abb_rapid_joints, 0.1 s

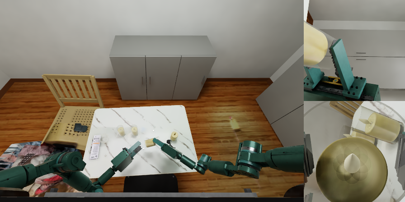R joints -78 94 43 -10 10 -58 71, 356 -37 148, 61 77 -19, 18 -37 -91, 52. L joints 55 102 -117 47 42 -87 -61, 306 75 199, 70 -71 -1, 1 0 100, 80. Torso joints 155. Base. Camera 60 0 999, 59 0 -81, 0 -100 1
T_ROB_R: MoveAbsJ [-77.9,93.8,42.8,-9.7,10.5,-58.3,71.3], vmax, fine, tool0;
T_ROB_R: g_MoveTo 51.6;
T_ROB_L: MoveAbsJ [55.5,101.9,-116.7,46.6,42.2,-86.6,-61.0], vmax, fine, tool0;
T_ROB_L: g_MoveTo 80.0;
Set_torso [155.4];
Set_base [0.0,0.0,0.0];

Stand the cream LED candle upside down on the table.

T_ROB_R: MoveAbsJ [-79.9,93.8,47.0,-8.9,8.5,-63.6,76.6], vmax, fine, tool0;
T_ROB_R: g_MoveTo 11.4;
T_ROB_L: MoveAbsJ [53.5,101.9,-117.2,50.0,41.5,-87.6,-59.4], vmax, fine, tool0;
Set_torso [148.8];
